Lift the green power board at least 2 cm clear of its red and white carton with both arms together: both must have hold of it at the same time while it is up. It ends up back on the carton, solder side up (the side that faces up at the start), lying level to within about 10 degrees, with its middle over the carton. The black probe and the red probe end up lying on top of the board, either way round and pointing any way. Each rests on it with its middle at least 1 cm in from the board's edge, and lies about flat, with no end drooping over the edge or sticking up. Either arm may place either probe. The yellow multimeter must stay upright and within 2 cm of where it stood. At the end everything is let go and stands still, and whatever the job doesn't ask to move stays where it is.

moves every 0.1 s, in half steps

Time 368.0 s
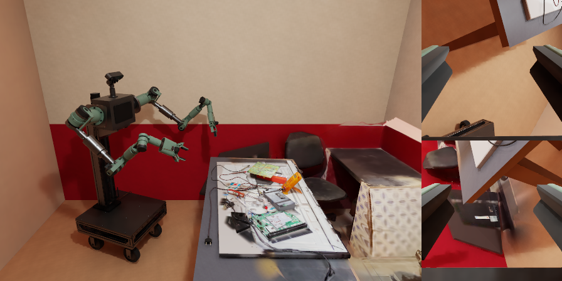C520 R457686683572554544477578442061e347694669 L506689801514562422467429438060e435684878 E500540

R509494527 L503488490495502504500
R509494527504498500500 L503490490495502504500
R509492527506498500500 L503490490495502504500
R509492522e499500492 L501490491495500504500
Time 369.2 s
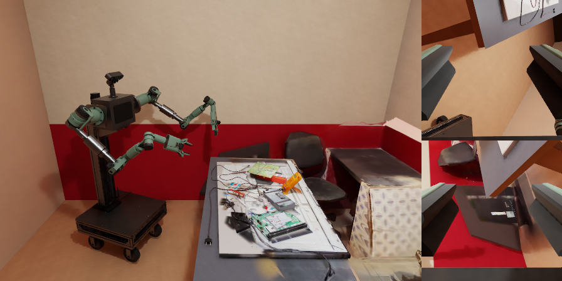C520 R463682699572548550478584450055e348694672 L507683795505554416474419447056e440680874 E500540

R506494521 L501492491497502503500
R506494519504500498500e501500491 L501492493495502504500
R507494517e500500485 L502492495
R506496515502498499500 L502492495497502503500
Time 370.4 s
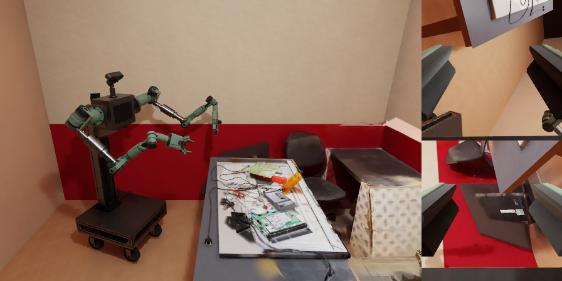C520 R465680707572545553479587455055e348693670 L507680792500550413477415452056e443678871 E500540

R503496507 L499496498498502501500
R501498508502498499500e500498485 L499496498
R503498507e499500481 L501496497499500503500
R503498503 L501498497
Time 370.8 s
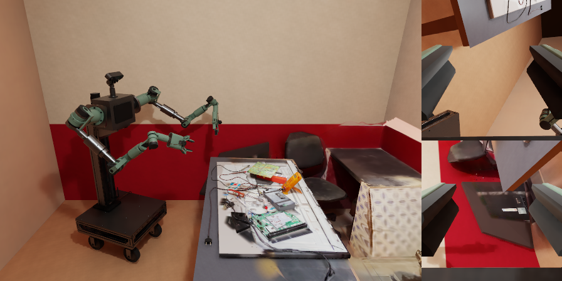C520 R466680709571544554480587455055e348693669 L507680791499549413478415453056e443677871 E500540

R502496506 L501496497
R501498508503500501500 L498496496498500501500
R501498508 L499496498
R502496506 L501498497499502503500
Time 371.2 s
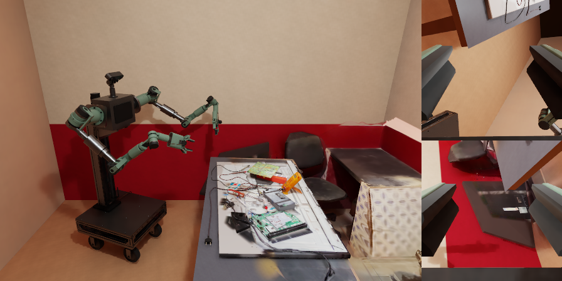C520 R466680711571544555479587456055e349693669 L508679791498548412478414454056e443677871 E500540

R502498504e498500486
Re498500486
hold
hold
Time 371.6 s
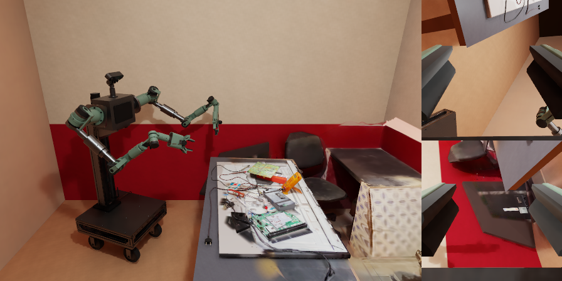C520 R467680711571544554479587456055e349693667 L508679790497548412479414454056e444676870 E500540

hold
B505500499
B510500498
B515499497
B518499497
B520499497
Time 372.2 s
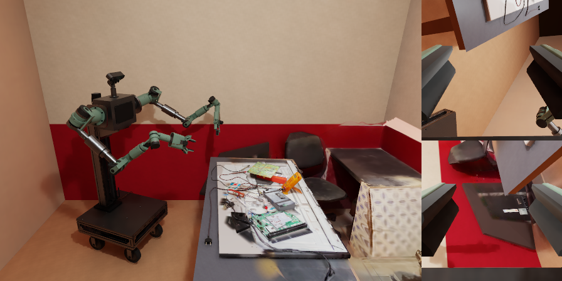C520 R469680709571544554479587456055e351693666 L510679788497548412479414454056e447676868 E500540

B520498497
B520498497
B520498497
B520498497
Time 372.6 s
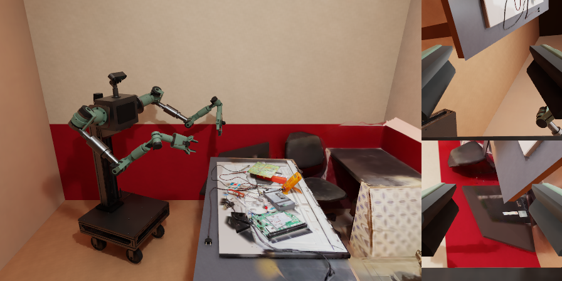C520 R473680706572544554479587456055e355693664 L515679785496548412479414454056e452676865 E500540

B519498497
B519497497
B519497497
B520497497
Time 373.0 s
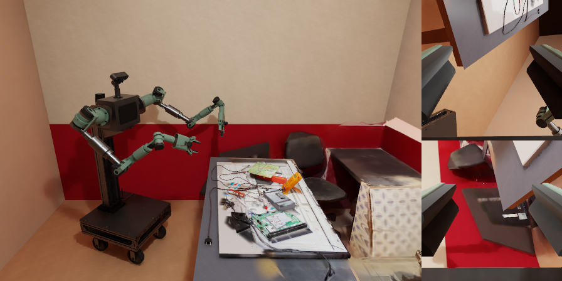C520 R477680703572544553478587456055e359693661 L519679781496548412479414454056e457676862 E500540

B520498497
B520498497
B520498497
B520498497
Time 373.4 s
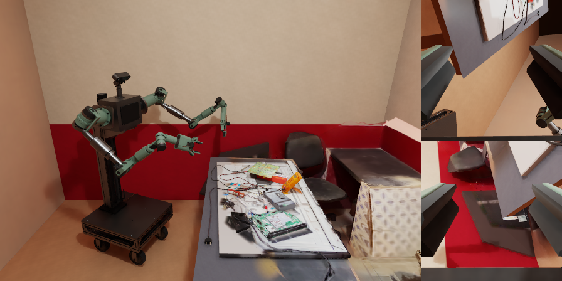C520 R481680700572544553478587457055e363693659 L524679778495548412478414454056e462676859 E500540

B520497497
B520497497
B520497497
B520498497
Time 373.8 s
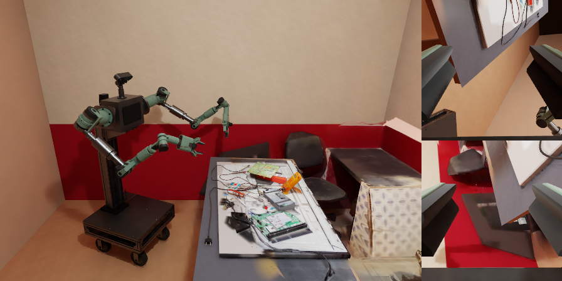C520 R485680696573544553478587457055e366693656 L528679775495548412478414454056e467676856 E500540

B520498497
B520498497
B519498497
B519498497
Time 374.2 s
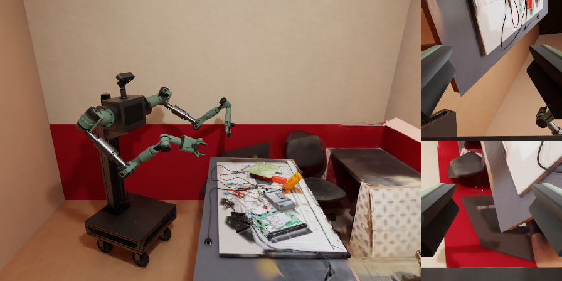C520 R489680693573544552478587457055e370693654 L533679771494548412478414455056e472676853 E500540

B519498497
B520498497
B520497497
B520497497
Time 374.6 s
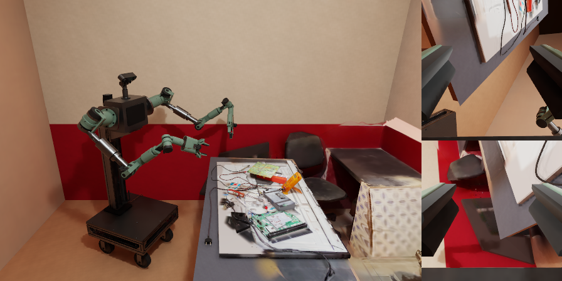C520 R493680690573544552477587457055e374693651 L537679768494548412478414455056e476676850 E500540

B520497497
B520498497
B520498497
B520498497
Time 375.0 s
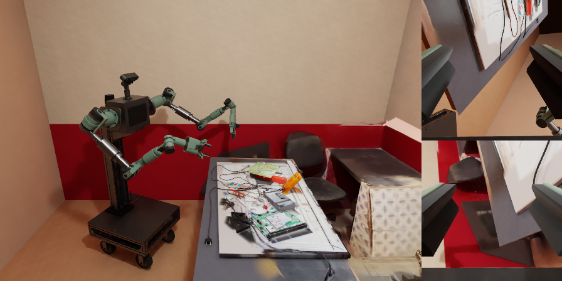C520 R497680687573544551477587457055e378693649 L541679764493548412477414455056e481676847 E500540

B520498497
B520498497
B520498497
B519497497
